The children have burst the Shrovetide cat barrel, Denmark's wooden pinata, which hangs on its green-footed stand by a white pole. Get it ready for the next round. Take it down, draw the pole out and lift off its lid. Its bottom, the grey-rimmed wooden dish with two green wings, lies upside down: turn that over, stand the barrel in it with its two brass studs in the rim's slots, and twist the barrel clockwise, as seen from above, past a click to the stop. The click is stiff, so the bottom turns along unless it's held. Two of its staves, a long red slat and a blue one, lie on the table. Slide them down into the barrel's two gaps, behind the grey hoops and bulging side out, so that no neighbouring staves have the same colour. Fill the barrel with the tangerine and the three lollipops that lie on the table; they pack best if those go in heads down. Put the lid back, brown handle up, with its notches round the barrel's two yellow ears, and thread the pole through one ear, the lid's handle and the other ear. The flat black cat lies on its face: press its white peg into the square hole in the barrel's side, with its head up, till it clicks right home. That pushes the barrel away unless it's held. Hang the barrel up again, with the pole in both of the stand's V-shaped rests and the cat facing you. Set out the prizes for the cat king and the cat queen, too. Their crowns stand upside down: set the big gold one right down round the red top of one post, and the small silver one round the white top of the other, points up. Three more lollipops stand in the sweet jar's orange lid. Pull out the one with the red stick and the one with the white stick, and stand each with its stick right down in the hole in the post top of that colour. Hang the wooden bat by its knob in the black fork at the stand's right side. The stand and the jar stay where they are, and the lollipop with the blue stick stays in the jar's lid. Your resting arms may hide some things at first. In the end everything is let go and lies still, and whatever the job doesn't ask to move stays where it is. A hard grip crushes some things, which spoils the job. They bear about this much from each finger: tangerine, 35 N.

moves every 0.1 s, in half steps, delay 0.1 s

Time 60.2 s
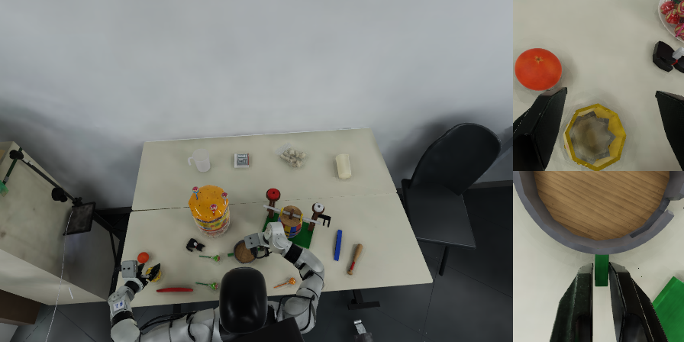C555 R505784349474596495481500598009e547742320 L399774333519555581597476493066e415725265

R500526504 L450508501486486527500
R498516504 L462510494489490519500
R498508506 L468508494491492517500
R498506504 L470508494491492517500
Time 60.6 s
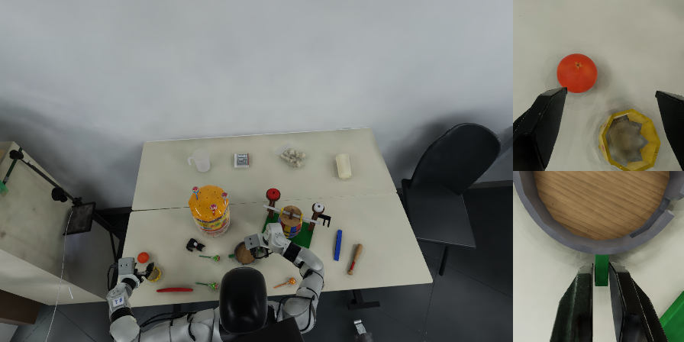C555 R505787349475597494481501598009e547741321 L393775334508560580599486501066e415723267

R498504504e504484506 L472508494489494517500
R498504504e504480506 L474506496489494515500
L474506496491494516500
R496504502 L472506494491494514500
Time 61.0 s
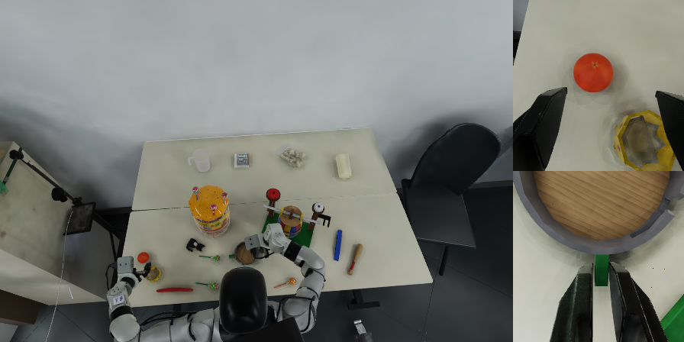C555 R505788349475597494481501598009e547740321 L389776334500563578600492505066e415723267

R498504504 L474508494491494514500
R498504504 L480506493491498512500
R498502504 L486506493493498510500
R498502504 L488504493494500508500
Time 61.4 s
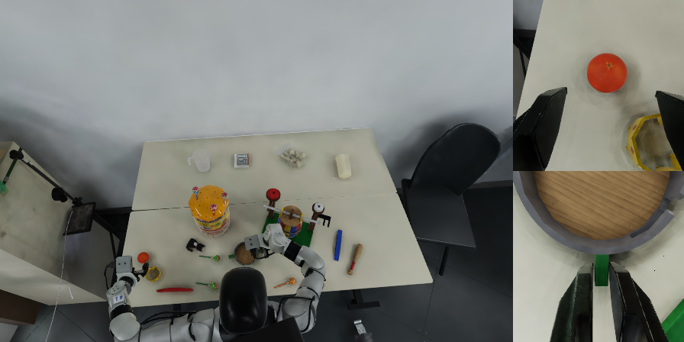C555 R505788349475597494481501598009e547739321 L387776334496564577600496508066e415722268

R498502504 L492504496496500506500
R500502504 L494504496496502506500
R500502502 L492504496496502506500
L492502496
